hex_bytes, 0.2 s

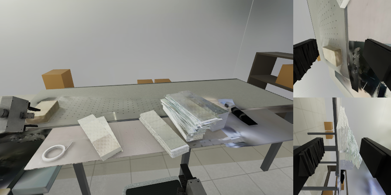R 159 552 412, -11 0 99, 0 -100 0, 60. L -570 392 601, -1 64 77, 3 77 -64, 72. Base. Head 0 25. Camera 569, 0 42 91, 100 0 0

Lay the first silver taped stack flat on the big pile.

8008008008008008002C580080080080080080000887C8217F3800800
